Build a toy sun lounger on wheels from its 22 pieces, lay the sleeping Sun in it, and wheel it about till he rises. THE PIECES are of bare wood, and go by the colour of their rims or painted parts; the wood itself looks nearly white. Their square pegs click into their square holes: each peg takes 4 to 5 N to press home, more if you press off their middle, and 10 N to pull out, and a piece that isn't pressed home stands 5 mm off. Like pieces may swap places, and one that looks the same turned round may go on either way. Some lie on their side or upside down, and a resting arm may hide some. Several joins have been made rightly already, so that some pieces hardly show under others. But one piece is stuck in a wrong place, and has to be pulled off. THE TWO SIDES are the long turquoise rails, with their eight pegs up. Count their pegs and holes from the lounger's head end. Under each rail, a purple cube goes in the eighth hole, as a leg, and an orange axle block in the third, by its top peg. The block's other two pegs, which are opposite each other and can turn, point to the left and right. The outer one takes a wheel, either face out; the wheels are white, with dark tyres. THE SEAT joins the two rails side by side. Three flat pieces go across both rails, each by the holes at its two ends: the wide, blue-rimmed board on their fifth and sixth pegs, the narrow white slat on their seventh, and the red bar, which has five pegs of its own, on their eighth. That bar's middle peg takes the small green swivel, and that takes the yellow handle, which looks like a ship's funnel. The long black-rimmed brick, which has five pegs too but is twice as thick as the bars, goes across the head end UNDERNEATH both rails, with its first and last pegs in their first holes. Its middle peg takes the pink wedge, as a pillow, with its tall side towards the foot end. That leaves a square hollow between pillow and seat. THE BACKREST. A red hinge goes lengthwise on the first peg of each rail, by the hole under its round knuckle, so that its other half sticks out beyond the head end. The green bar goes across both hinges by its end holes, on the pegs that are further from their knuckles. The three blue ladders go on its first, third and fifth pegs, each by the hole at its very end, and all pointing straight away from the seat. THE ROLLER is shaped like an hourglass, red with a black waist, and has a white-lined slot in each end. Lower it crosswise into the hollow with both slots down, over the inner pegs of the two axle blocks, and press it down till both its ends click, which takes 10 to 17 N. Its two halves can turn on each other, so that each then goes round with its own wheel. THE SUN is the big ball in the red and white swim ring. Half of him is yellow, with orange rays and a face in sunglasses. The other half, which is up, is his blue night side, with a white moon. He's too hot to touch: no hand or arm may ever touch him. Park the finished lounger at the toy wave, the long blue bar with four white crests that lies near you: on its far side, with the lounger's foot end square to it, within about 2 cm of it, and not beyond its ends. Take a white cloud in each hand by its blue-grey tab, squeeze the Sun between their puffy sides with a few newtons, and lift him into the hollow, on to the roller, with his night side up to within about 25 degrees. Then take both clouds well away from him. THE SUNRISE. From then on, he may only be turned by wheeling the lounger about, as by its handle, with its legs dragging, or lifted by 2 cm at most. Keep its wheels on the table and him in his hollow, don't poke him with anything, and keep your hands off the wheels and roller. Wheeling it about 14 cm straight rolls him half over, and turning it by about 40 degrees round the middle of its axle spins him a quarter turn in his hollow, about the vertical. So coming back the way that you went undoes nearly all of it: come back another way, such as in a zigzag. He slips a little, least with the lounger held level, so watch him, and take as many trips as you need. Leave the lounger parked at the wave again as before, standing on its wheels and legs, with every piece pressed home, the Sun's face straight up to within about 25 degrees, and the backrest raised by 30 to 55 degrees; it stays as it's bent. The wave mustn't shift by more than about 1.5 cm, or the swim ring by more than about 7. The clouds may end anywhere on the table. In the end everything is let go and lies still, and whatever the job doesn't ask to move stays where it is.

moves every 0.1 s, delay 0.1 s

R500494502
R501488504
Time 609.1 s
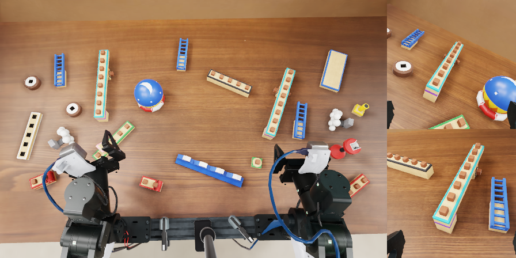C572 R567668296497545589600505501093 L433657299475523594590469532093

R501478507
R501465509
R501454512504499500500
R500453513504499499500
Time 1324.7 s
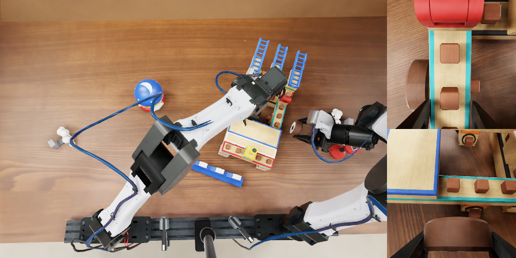C572 R579684313430564533534490593051 L538686333506594533594506466032

L499501498500500500470
L499501498500500500469
L499501498500500500469
L499501498
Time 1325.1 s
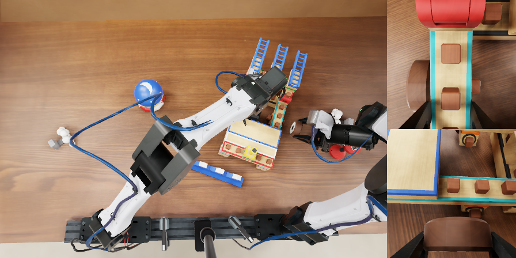C572 R579684313430564533534490593051 L538686333506594534594506466031

L498501498
L498501499
L498501499
hold
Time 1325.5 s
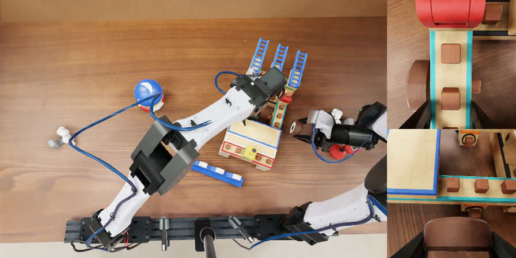C572 R579684313430564533534490593051 L537686333507594534594505466031

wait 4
L499498499499501498490
L499496499498501496490
L500493498497501494490
L500490499496501493490
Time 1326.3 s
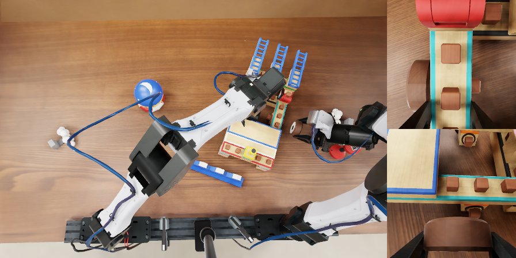C572 R579684313430564533534490593051 L537686333508594534594505466031

L496490500496501493490
L493491502497500493490
L488491504498499494490
L481491505498499496490
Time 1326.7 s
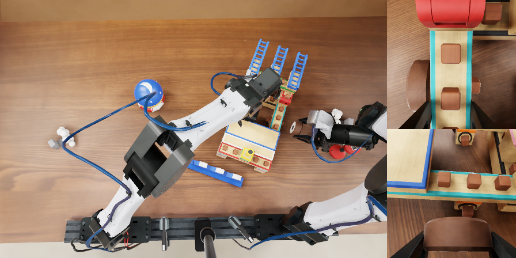C572 R579684313430564533534490593051 L536686331511594532593501463031

L475492506499498497490
L470492510500497498490
L466492513500496498490
L465492514500496499490
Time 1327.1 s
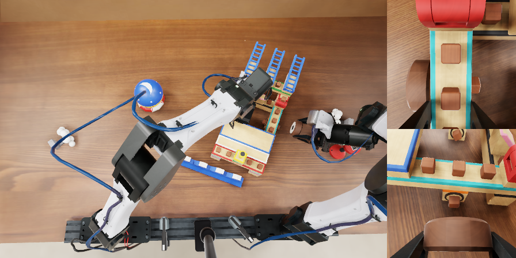C572 R579684313430564533534490593051 L531686330514594530592498461031

L467492513501496499490
L472492511501496498490
L478492510501497498490
L482492509501497498490
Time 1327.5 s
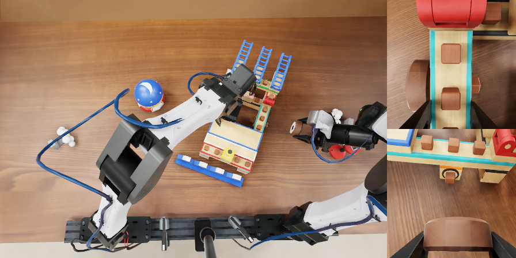C572 R579684313430564533534490593051 L523686331514595530592499462031

L483492509501497498490
L482492509501496498490
L482492510501496498490
L485492510501496498490
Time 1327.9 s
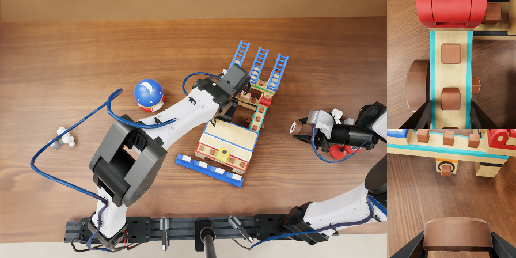C572 R579684313430564533534490593051 L520686331514594530592498461031

L486492510500496498490
L485492510501496498490
L485492510501496499490
L486492510501495499490
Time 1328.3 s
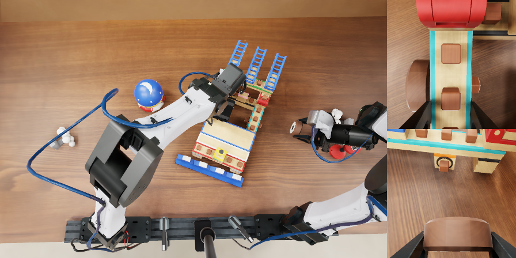C572 R579684313430564533534490593051 L518686331515594529592498461031

L489492510501495499490
L490492510501495499490
L490492510501495499490
L490492510501495499490
L491492510501496499490
